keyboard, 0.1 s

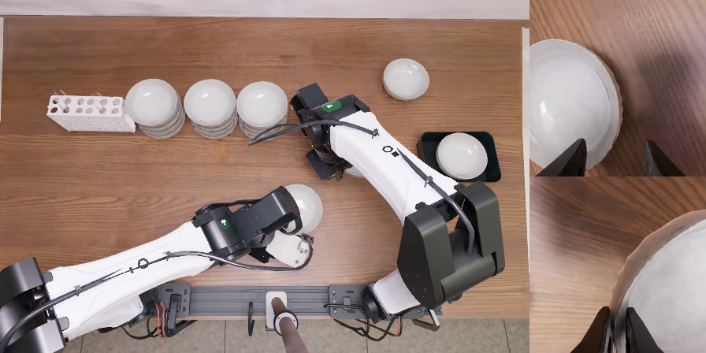R 173 693 231, 34 94 6, 81 -32 48, 10. L 36 699 83, 42 90 12, -39 29 -87, 37. Camera 785, 1 96 28, 100 -1 0

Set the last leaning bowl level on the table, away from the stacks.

R> f3 s1 e1 x10
